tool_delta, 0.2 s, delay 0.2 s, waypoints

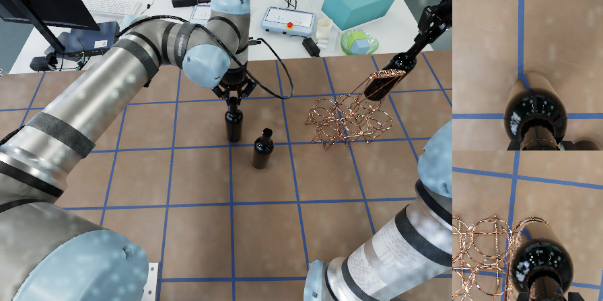R 525 421 513, -1 100 0, 99 1 16, 31. L -2 552 424, 0 100 0, 100 0 2, 31. Camera 792, -4 91 41, 100 5 0

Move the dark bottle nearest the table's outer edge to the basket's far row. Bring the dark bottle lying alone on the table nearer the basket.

R490493520500499500469 L500500487500501500533
